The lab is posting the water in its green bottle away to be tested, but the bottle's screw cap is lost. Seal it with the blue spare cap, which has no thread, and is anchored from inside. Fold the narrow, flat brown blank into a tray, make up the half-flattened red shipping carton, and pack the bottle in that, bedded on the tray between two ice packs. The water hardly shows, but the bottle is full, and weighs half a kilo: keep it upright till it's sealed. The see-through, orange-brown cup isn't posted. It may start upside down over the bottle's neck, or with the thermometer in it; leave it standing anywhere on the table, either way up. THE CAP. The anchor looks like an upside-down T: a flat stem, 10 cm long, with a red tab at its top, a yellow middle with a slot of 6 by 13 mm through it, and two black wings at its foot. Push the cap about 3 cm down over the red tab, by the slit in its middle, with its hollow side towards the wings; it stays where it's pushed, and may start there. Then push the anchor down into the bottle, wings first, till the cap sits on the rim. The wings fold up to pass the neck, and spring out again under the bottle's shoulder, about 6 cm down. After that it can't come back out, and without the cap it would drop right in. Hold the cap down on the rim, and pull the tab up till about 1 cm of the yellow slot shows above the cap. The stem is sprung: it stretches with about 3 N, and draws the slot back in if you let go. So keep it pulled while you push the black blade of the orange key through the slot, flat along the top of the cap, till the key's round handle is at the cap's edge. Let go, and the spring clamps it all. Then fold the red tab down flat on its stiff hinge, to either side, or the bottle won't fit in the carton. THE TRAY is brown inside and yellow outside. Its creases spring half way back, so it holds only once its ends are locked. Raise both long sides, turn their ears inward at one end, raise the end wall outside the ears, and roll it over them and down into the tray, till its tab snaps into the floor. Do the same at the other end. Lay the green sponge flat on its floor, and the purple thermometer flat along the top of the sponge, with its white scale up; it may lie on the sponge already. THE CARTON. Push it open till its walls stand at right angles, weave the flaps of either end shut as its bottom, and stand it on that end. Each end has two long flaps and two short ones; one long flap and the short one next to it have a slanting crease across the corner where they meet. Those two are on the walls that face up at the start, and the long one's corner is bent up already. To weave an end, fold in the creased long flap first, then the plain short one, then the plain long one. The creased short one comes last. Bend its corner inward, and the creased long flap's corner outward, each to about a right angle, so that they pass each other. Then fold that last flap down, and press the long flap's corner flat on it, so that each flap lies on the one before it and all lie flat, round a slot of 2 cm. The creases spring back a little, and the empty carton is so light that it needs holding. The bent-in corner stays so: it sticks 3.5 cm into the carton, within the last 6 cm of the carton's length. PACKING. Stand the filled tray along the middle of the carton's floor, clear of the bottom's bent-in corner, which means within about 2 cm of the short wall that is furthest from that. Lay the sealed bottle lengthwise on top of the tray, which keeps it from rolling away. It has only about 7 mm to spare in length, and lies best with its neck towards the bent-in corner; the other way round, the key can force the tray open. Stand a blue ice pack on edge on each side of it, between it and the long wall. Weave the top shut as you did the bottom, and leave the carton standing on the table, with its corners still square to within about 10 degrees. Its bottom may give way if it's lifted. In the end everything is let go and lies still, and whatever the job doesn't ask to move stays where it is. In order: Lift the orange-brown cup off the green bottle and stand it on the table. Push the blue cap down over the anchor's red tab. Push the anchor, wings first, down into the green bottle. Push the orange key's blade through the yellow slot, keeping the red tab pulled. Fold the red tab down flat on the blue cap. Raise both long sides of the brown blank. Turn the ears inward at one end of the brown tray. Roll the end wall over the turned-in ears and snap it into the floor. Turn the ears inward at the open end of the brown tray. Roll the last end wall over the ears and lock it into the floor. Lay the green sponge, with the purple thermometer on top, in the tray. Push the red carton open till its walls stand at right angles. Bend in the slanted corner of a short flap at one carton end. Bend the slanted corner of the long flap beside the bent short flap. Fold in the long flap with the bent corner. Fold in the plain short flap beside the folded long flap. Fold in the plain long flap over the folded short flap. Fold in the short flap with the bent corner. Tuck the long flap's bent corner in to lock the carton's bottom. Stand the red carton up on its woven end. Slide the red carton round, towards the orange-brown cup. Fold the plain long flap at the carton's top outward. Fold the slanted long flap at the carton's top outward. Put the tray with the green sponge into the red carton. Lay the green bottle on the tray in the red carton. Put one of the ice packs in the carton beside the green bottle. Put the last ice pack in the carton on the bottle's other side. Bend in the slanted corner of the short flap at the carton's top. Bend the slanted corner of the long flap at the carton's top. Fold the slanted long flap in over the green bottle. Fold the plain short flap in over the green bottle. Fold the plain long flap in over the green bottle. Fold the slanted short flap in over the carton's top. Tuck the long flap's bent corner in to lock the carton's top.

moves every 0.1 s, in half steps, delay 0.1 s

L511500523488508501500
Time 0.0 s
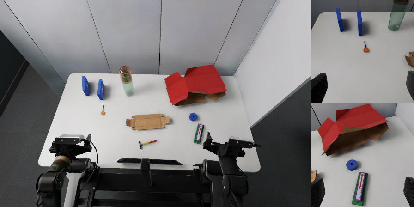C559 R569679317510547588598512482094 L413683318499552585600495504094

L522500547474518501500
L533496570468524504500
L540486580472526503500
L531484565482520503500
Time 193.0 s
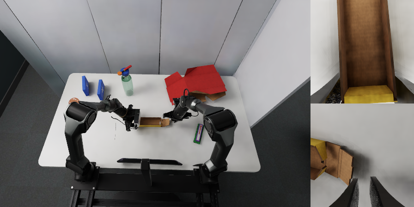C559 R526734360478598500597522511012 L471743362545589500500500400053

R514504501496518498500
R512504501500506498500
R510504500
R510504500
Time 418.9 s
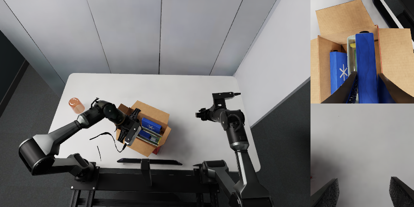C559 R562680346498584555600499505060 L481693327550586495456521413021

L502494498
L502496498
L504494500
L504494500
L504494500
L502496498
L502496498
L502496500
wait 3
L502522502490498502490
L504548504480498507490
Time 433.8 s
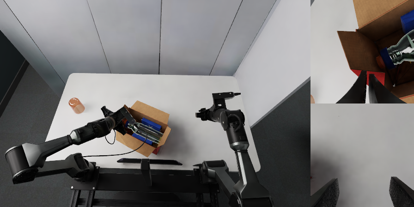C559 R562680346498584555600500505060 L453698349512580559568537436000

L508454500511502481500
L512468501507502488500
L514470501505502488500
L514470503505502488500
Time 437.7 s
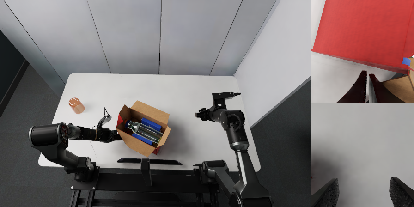C559 R562680346498584555600500505060 L453726331577562513563422500000

L465468482530524531500
L481468481528528531500
L495466488527530529500
L514464491527534527500
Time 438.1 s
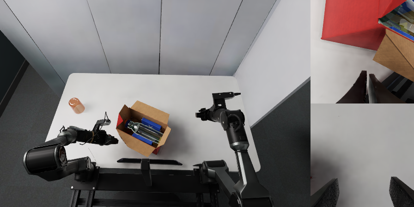C559 R562680346498584555600500505060 L448723325568572510573434482000

L524462493527534527500
L532460492529532525500
L538458490531530523500
L543456488531530521500
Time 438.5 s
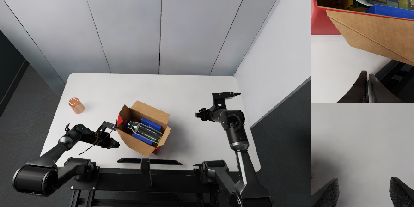C559 R562680346498584555600500505060 L451720319557582503576448460000

L547452486531530519500
L546452490529528519500
L544454492527526519500
L544454490529524517500
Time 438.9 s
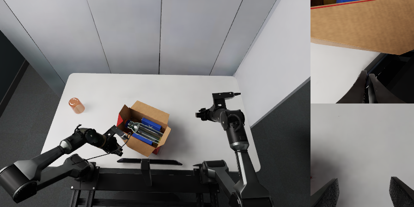C559 R562680346498584555600500505060 L456718312543590501572466440000

L547454486533524512500
L540460494524514505500
L540462494526512497500
L542462490526512493500
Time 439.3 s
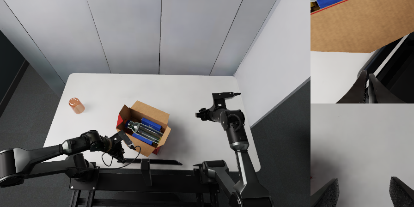C559 R562680346498584555600500505060 L459715309532594508567484427000

L541462486526512491500
L540462494519508487500
L538464494515506483500
L538464490513506483500
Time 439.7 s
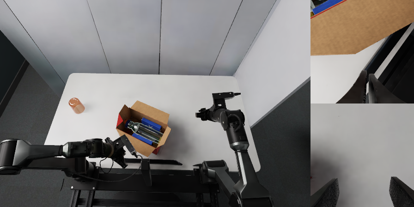C559 R562680346498584555600500505060 L461714307530594517562494422000

L537464486513506481500
L535466486513508481500
L533466484511508481500
L529470487509506484500
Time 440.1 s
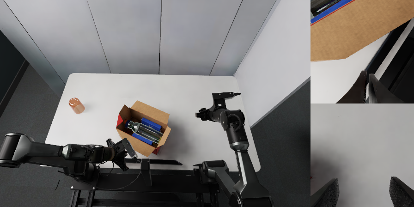C559 R562680346498584555600500505060 L463713305533591523559499419000

L523472489505504486500
L518474493501502488500
L516478495500502490500
L514478495500502490500
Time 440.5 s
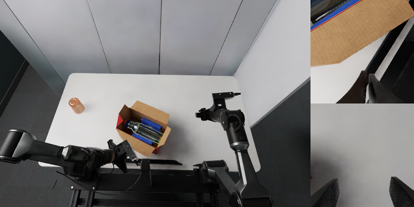C559 R562680346498584555600500505060 L465712305536589526557501418000

L514478495500502490500
L514478493498502490500
L514478493498502490500
L514478493498502490500
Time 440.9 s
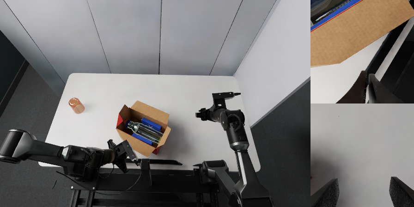C559 R562680346498584555600500505060 L465712305536589527557501418000

L514478493498502490500
L514478493498502490500
L514478493498502490500
L514480493498500492500
L512484493498500494500
L510488496
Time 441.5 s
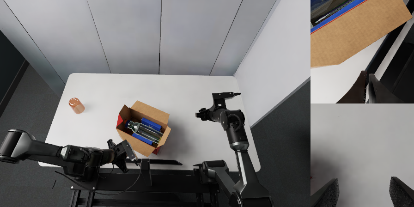C559 R562680346498584555600500505060 L466710305538589526557500418000

L508490498
L506490498
L506490498
L506492498
L506492498
L506492498
L506492498
L506492498
L506492498
L504494500
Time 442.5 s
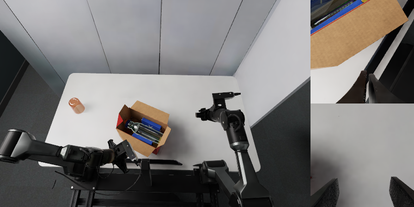C559 R562680346498584555600500505060 L466710304539588526557499418000

hold
hold
hold
L492520510514506507500
L487540521527512517500
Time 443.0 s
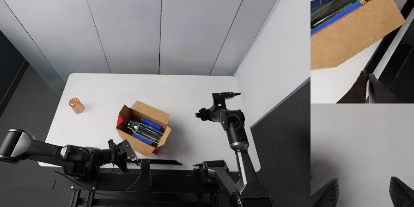C559 R562680346498584555600500505060 L467709304540588526557498418000

L489548527539518522500
L495546528543520522500
L504534534547522516500
L506528538547520510500
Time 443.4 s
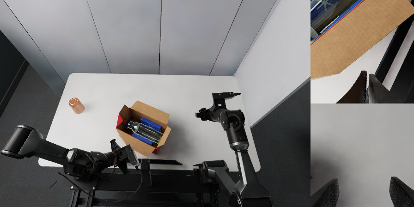C559 R562680346498584555600500505060 L467714307536585538547519414000

L510516542546520504500
L512510545546520502500
L510502538546522506500
L505496530545522512500
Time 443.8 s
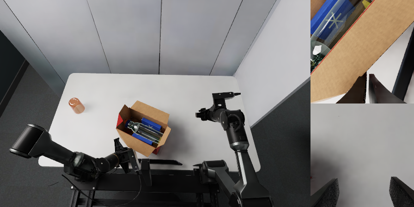C559 R562680346498584555600500505060 L470716313540575553537540416000

L501490522543522520500
L495486518541520524500
L495480514529524527500
L497474512515526527500
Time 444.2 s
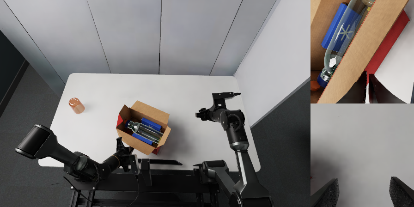C559 R562680346498584555600500505060 L471714315541566562522559422000

L503464516499526520500
L507458518489522511500
L515456529488506499500
L522456539494492490500
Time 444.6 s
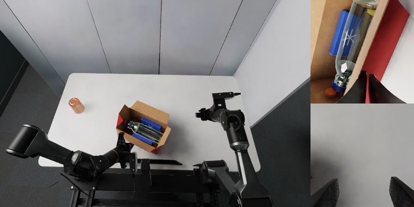C559 R562680346498584555600500505060 L471708318542570557506561421000

L527464551498478492500
L531474561500472496500
L533496564500472504500
L531514567498474510500
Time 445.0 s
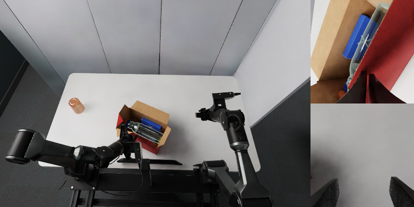C559 R562680346498584555600500505060 L475702326538570561518559421000

L527534557499478516500
L522544549499482518500
L516552537497486520500
L511554529497490520500
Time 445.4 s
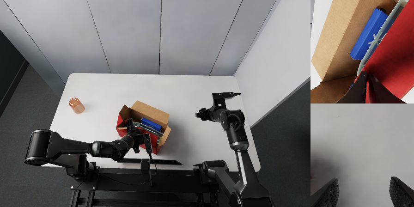C559 R562680346498584555600500505060 L480707335524573564523560423000

L503498518498492498500
L496444508499494478500
L478422509492486468500
L465420512484478467500
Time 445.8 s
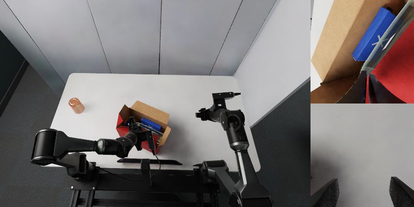C559 R562680346498584555600500505060 L480705338523573565528559424000

L451436512477472473500
L443448513473470477500
L440456511471470479500
L440458511473472479500
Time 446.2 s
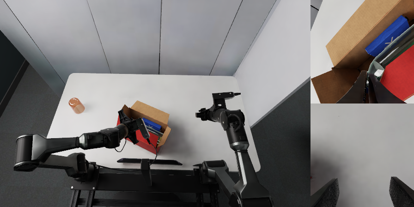C559 R562680346498584555600500505060 L473693340526576559549543424000

L442456511473472477500
L444456511475472473500
L444454511477472471500
L446454509479474471500
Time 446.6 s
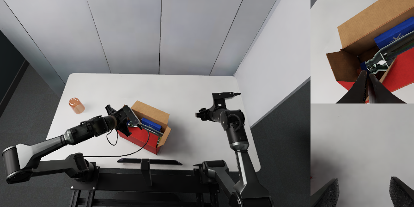C559 R562680346498584555600500505060 L463686343527581552567524429000

L446454509480474469500
L448452509482474467500
L468470506489484477500
L486484501493492488500
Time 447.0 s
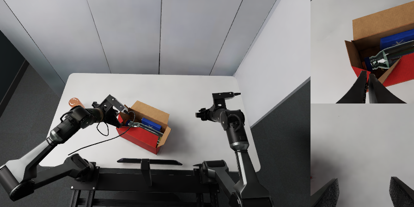C559 R562680346498584555600500505060 L453678345533581548580504440000

L498496500
hold
hold
hold
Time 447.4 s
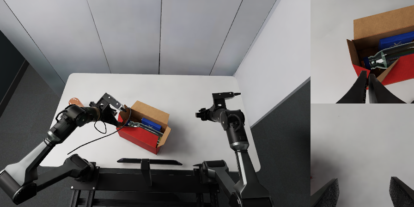C559 R562680346498584555600500505060 L452677344534581547581500441000

hold
R477514487504486502460
R453526474510474502460
R453528476508474502460
R447524475514470503474
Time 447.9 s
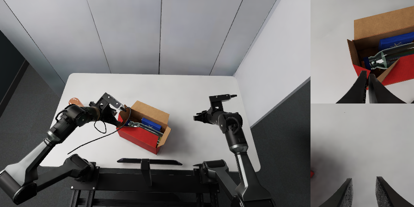C559 R558684344493583555599500512018 L452677345534581547581500442000

R441526473516466503490
R453520478514472503500
R449522476510474506500
R441524473510474508500
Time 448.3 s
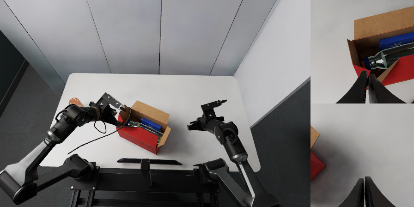C559 R550688340483580558596500528000 L452677345534581547581500442000

R443526471508476510500
R443528471495488514500
R440530469485498519500
R451524474483502517500
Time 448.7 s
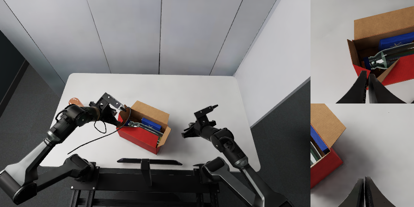C559 R540692334470577556591507540000 L452677345534581547581500442000

R451532472475506513500
R445536471469508512500
R457528478476508507500
R453530484478508507500
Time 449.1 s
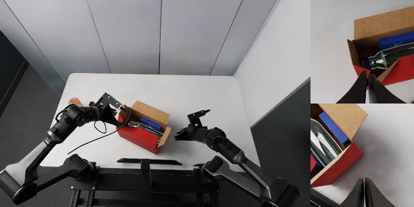C559 R531697329464582544591521535000 L452677345534581547581500442000

R443534487478506507500
R454526492484504507500
R454526504492500506500
R451530516500496506500
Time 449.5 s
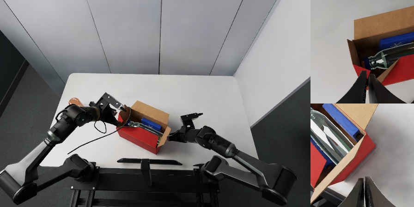C559 R523702327463586536592527530000 L452677345534581547581500442000

R443514523502494506500
R441496527504494506500
R437484529502494504500
R432482533502492502500
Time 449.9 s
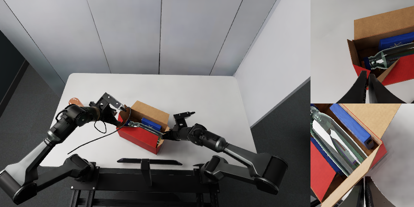C559 R515705330461585534590529531000 L452677345534581547581500442000

R432494533498492498500
R432506533496492496500
R441524527492494494500
R449536523488496495500
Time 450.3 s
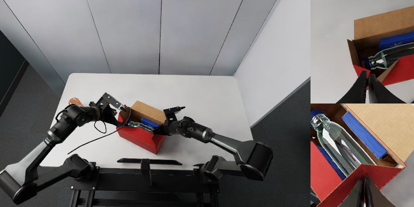C559 R505705335462587531590527533000 L452677345534581547581500442000

R461542514482498499500
R471544511476502501500
R488488509480506507500
R504432508484508509500
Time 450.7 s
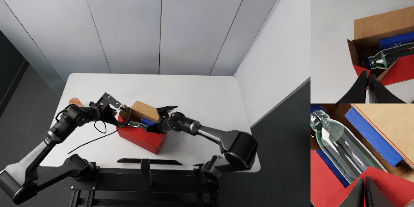C559 R499711338463590521590530530000 L452677345534581547581500442000

R537440516482518509500
R563468523480528509500
R551496516484522507500
R555512513484522507500
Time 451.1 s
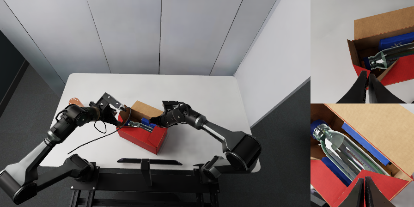C559 R504704342460590517592537516000 L452677345534581547581500442000

R563522517484526507500
R553518513486522505500
R553520513486524509500
R561522517485528511500
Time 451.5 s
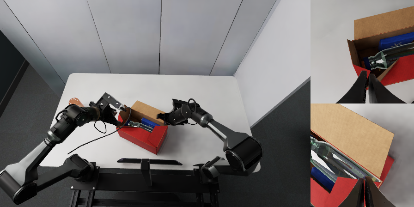C559 R513707345460590516591541499000 L452677345534581547581500442000

R571526523483536513500
R571526525483538513500
R547528520481532519500
R523532515479528525500
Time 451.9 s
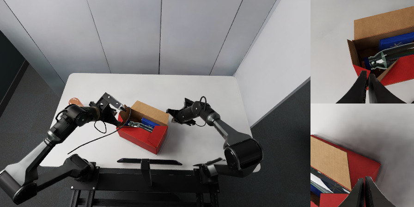C559 R524711350457588518585546477000 L452677345534581547581500442000

R490536508478520533500
R472534507478518539500
R461524514486516543500
R457514520492518542500
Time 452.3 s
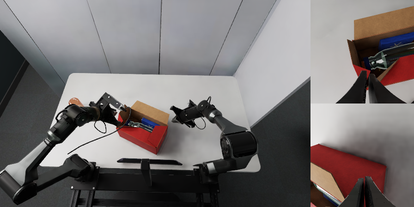C559 R523716353444581514572557460000 L452677345534581547581500442000

R455502526502514542500
R457494530508512542500
R471488521518496533500
R480482509523482527500
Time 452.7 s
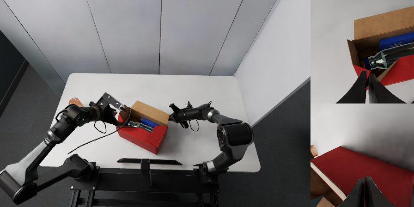C559 R516717357429567520554571455000 L452677345534581547581500442000

R486472497527470517500
R487468489527468511500
R490466491510486498500
R494468490495504486500
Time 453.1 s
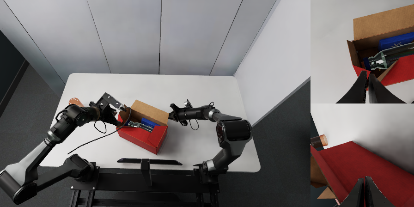C559 R515714358422559520553579470000 L452677345534581547581500442000

R491458484495506476500
R487452475501500470500
R478450463511486475500
R470454453515478483500
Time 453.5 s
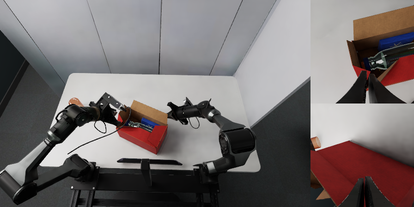C559 R514709356431569520562572469000 L452677345534581547581500442000

R459468446512474493500
R449478444506474498500
R445498447500472498500
R445512449496472498500
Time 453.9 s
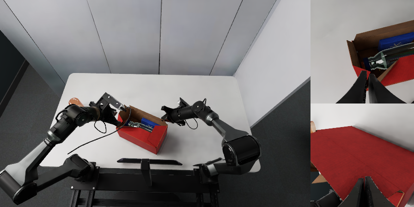C559 R507704349432572515569570481000 L452677345534581547581500442000

R454528456490476494500
R460542460486478493500
R466548468484482493500
R473552471484484491500
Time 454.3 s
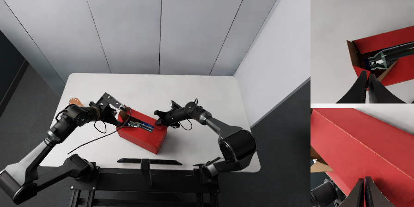C559 R500708344432573505572568486000 L452677345534581547581500442000

R487494479502488500500
R499438484520492509500
R528408491534494508500
R550400494544494502500
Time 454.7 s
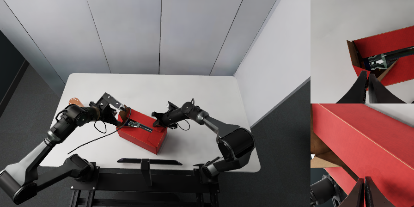C559 R498705342431572505572569491000 L452677345534581547581500442000

R568412497546496494500
R578420498544498490500
R582440500539502484500
R584452500535502480500
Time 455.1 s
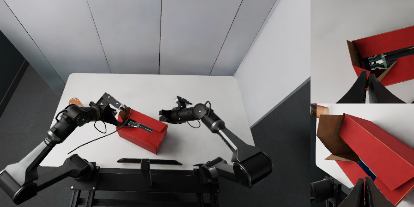C559 R507689343432570523573568510000 L452677345534581547581500442000

R568470501525502481500
R572482502521504477500
R580488502521506473500
R572492502517506475500
